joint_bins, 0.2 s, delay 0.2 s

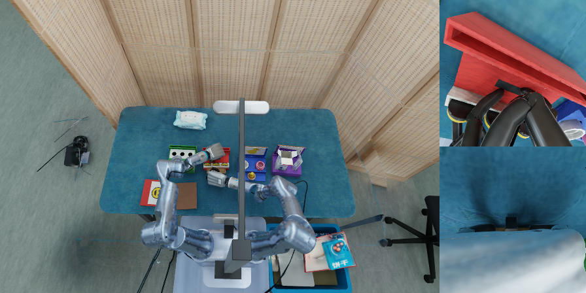R joints 71 -117 -4 -46 -93 49 -47, 397 65 14, 49 2 -87, -3 100 0, 44, tips -10 93 120, -25 127 143, -25 80 84, -39 82 69, -57 80 62. L joints -84 -100 36 -50 62 48 -4, 489 65 35, -21 -14 -97, 52 -85 1, 22, tips 25 94 112, 55 113 138, 46 80 85, 53 84 62, 67 80 48. Camera -134 30 1366, 47 1 -88, 3 -100 0

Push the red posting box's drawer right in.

129 126 127 134 126 129 134 98 128 128 128 128 128 128 128 128 128 128 128 128 128 128 128 128 128 128 128 128 128 128 56 128 128 128 128 128 128 128 128 128 128 128 128 128 128 128
